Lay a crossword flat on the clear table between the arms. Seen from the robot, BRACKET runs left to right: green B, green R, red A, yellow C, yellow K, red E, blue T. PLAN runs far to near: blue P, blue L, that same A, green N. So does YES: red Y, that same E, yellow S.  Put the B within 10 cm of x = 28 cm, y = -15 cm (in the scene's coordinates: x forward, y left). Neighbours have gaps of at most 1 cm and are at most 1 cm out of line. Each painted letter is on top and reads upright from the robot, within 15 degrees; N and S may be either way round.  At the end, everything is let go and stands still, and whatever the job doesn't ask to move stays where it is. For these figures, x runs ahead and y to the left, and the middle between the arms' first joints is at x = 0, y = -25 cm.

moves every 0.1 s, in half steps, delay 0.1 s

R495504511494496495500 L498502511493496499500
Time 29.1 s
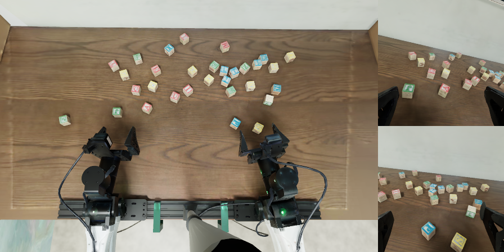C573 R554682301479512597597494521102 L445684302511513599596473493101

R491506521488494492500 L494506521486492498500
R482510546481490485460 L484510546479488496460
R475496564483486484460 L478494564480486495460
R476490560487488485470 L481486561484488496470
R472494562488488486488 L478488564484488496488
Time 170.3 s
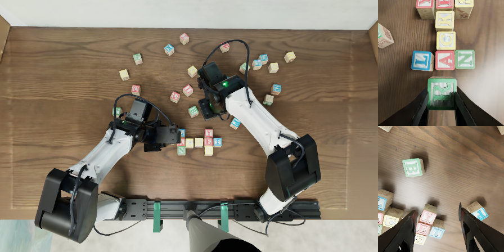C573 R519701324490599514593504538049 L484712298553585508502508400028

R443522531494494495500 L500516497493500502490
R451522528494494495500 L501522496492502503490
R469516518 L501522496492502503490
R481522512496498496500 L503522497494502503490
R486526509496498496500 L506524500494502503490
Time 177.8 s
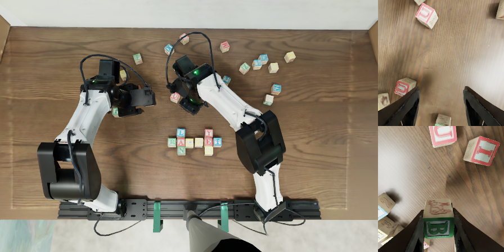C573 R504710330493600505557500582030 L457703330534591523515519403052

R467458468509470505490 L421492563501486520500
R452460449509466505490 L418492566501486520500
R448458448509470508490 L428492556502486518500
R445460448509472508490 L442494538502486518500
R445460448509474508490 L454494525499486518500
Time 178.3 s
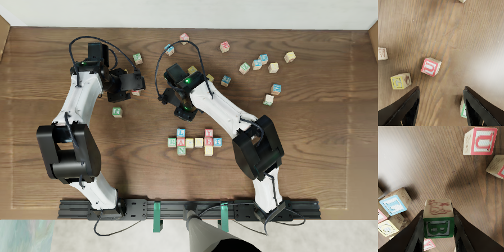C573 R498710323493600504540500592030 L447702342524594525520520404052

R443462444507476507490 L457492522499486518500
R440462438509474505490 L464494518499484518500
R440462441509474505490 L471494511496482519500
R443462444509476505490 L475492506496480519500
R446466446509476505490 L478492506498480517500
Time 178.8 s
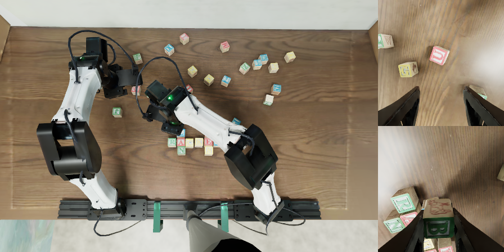C573 R486710310492600502522500597030 L442701345515596525522522405052

R452468455509476505490 L483492506498480517500
R458468463509478505490 L485490505498482517500
R468470475509484505490 L485490508500484514500
R473476485509484505490 L485490508500484514500
R476482491507484504490 L485488508499484513500
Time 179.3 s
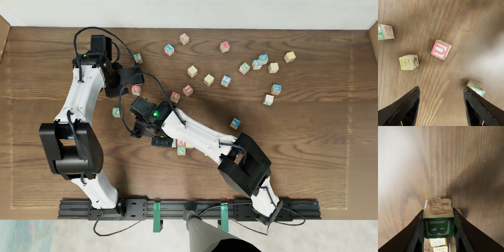C573 R478710300492600502508499600030 L441700345506597524526522406052

R479486491506484503490 L485486508499484513500
R483486495506488503490 L486492509500486511500
R486492500504494501490 L486498506500488508500
R489498506 L487500505500490506500
R490502507503498500490 L487500505500492506500
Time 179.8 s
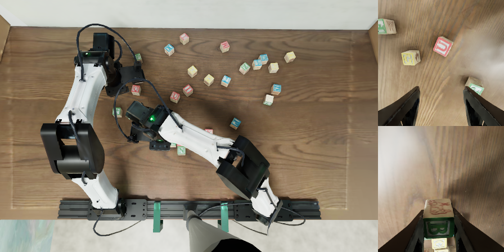C573 R476710298492600502501498600030 L441698345501597524529522407052

R490504507 L487500505500492506500
R492504506501498499490 L487500505500492506500
R492498506 L489500506500492506500
R490492507 L489500506500492506500
R489484506 L490500505500492503500
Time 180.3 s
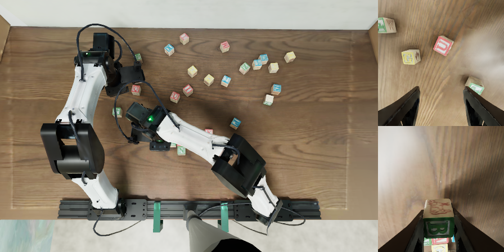C573 R476713298494600500500500600030 L441698345501597524529523407052

R489482506504498504490 L490498505500494503500
R490482507 L490498505500494503500
R492482506 L490498505502494504500
R492482506 L490498505502494504500
R492482506 L490498505500494503500
R490482505 L490498505502494504500
R492482506 L489498506502494504500
R492484506 L490498505500494503500
R492484506 L490498505500494503500
R492484506 L490498505502494504500
R492484506 L490498505502494504500
R492484506 L490498505500494503500
R492484506 L490498505500494503500
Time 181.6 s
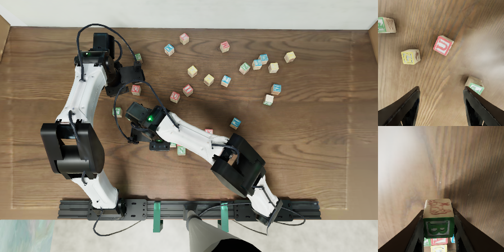C573 R475713298494600501500499600030 L441698345500597524529522407052

R494488503 L489498506502494504500
R497492500 L490498505502494504500
R499494499 L490498505502494504500
R499494499 L490498505500494503500
R499494499 L490498505500494503500
R499494499 L490498505502494504500
R499494499 L490498505502494504500
R499494499 L490498505500494503500
R499494499 L490498505500494503500
R503508500499502499490 L490498505502494504500
R507522504497502494490 L490498505502494504500
R507524504497502494490 L490498505502494504500
R509534503496502493490 L490498505500494503500
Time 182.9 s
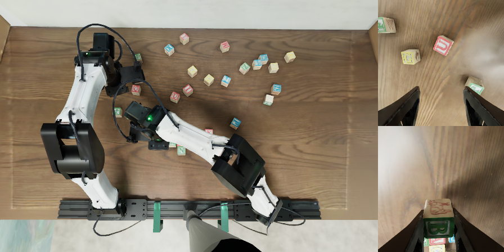C573 R474713299493600502500498600030 L441698345500597524529522407052

R511538502494502492490 L490498505500494503500
R511538502494502492490 L490498505500494503500
R510534501496502493490 L492498506502494504500
R509530503496502493490 L492498506502494504500
R509528505497504494490 L493498504500494503500
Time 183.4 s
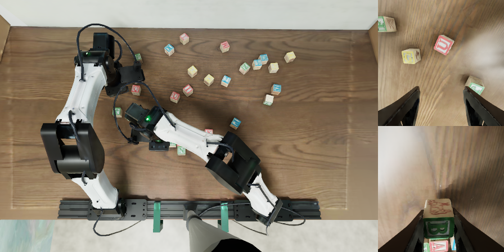C573 R475717298497600500500500600030 L440698345500597524530523407052

R509530505497504494490 L493500504
R509532505497504494490 L494500503
R507528504496502496490 L494500503
R506524505 L494500503
R504518504 L494500503
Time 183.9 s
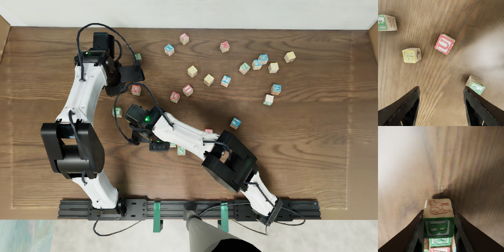C573 R476720298499600498500502600030 L440698345499597524530523407052

R503514506 L494500503
R503512506 L494500503
R503512506 L496500502
R504512504
R504514504
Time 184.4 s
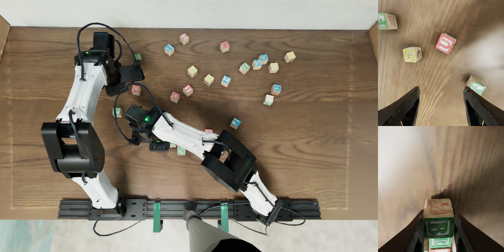C573 R476720298499600498500502600030 L440698346498597524531523408052

R504514504
R504514504
R504512504
R504512504
R504512504
R503510506
R504510504
R504510504
R503508506
R503508506
R503508506
R503508506
R504508504
R504508504
R504504504
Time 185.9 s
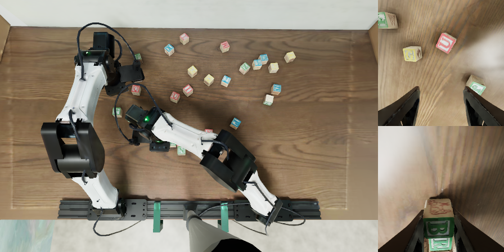C573 R476722298500600498500502600030 L440698346498597524531523408052

R503504503
R503504503
R503504503
R503504503500502500515
R503504503500502500515
R503504503500502500510
R504504501
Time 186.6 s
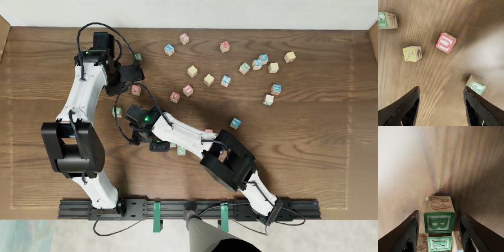C573 R476722298500600498500502600043 L440698346498597524531523408052

R504504501
R507504501
R504484501501502501500
R503464503503502506500
R503436503507502510500
R500406503512502517500
R510390504515510519500 L500500500501506499500
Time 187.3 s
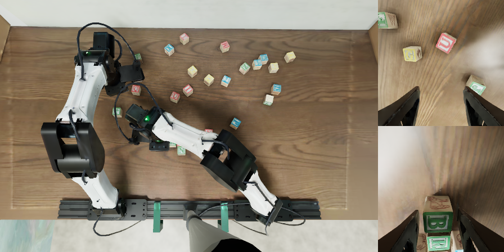C573 R475720299498600499500501600043 L440698346498597524531523408052

R526392502515520519500 L500500500501512499500
R561422497509532514517 L511502497503518497500
R588450495504540507517 L524502495501524496500
R579466498503538506508 L527504492501524496500
R579474501504538504500 L546506483501524493500
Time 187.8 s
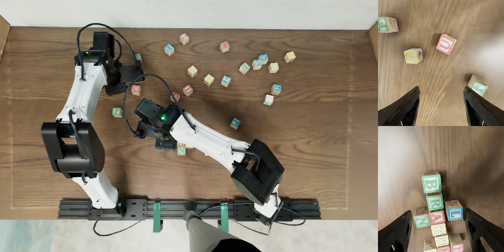C573 R483704299489599507513495599060 L440698346499597524527524407052

R583478499503538506500 L569506477501526493500
R590480497504536504500 L581504469501528493500
R590480497504536504500 L590496469504526493500
R590482495504536504500 L591488468504524493500
R590486495504538504500 L591484468505524491500
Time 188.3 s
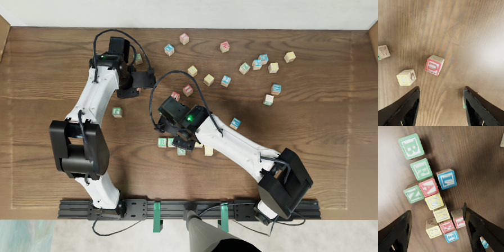C573 R499702300489599510534494594060 L452701343504597523514522403052

R592488496503538503500 L592486466505522491500
R590490495503538503500 L591488465505520491500
R590492495503536503500 L591488465504518490500
R592492493503536503500 L589488463504518490500
R590492495504536504500 L589490463503516491500
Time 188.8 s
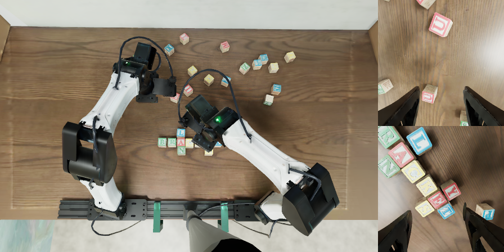C573 R517701300491599514555494583060 L471701339509597523499523403052

R589494493504534504500 L588490462503516491500
R589496490503534503500 L589490463501516490500
R589496490503534503500 L588492465501518490500
R587498489501534501500 L588494468501518490500
R587498486501534501500 L590496472501518490500
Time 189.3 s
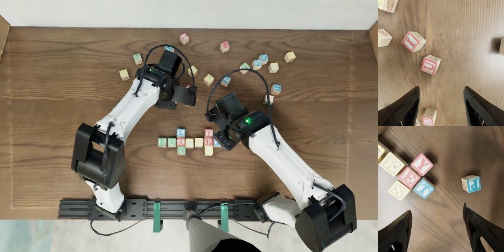C573 R535699302493598518573493568060 L488701333514597522487524404052

R587500483500532500500 L593498475501518490500
R586502482500532500500 L594500476501516490500
R586502482501530501500 L594502476500516492500
R584502481500530503500 L594502476498518490500
R581502481499528501500 L594502476498518490500
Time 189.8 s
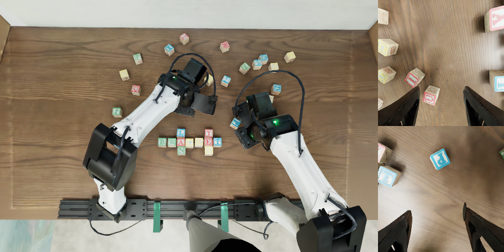C573 R553698302497598522588492548060 L505702328519596521476525406052

R579502481499526501500 L594504473497518492500
R577504479500526503500 L594504473497518492500
R574504479499524504500 L591504470497518492500
R572502480499524504500 L590506469496518493500
R572502482500524506500 L591506468496518493500
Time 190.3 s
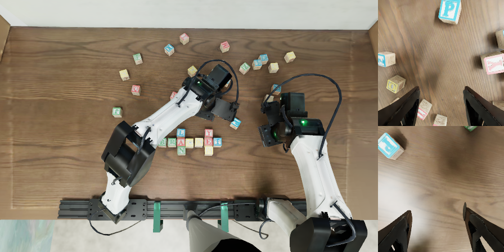C573 R572697302503597523596491526060 L524703324525595518465526410052

R569502485502524504500 L591506468496518493500
R565500490502524504500 L587510466494520495500
R558500497503524506500 L578510469494518495500
R551496501504522504500 L569510474494518495500
R536490506506516503500 L552508477496514496500
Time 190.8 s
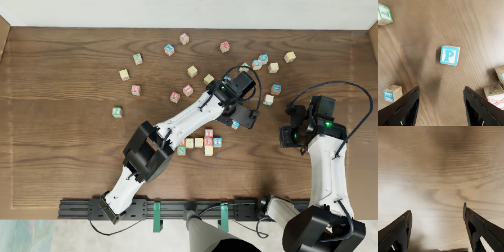C573 R588698299507598520600492505060 L540705320528595514456526414052

R524488506506514503500 L540512480496514496500
R520488508506514503500 L533516482496516496500
R517490505506516503500 L528518482494516497500
R511492505506514503500 L522516482494514497500
R506492505506510503500 L518514484496512499500
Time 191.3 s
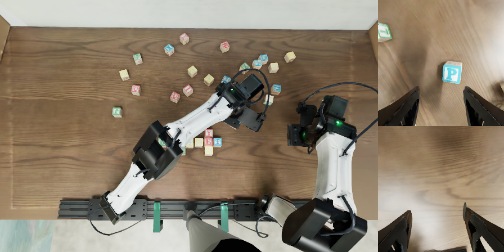C573 R594698299508598520600492496060 L546708319529595511452525416052

R503492506506506503500 L514514485496510499500
R500492506506506503500 L511516486496510499500
R500492506506504503500 L511520486496510499500
R497492506506504503500 L511520486496508499500
R497492506506504503500 L510516487496508499500
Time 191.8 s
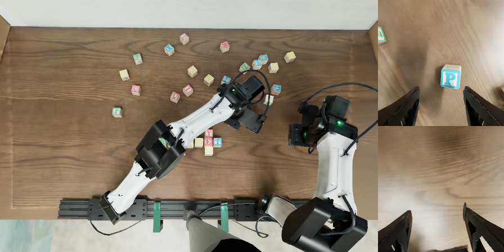C573 R594698299509598520600493494060 L547710318529595509450523416052

R497492506506504503500 L510512487496508499500
R497492506506504503500 L510508487497508497500
R497492506504504501500 L510504487497508497500
R499492504 L510502487497508497500
R499494504 L510502487497508497500
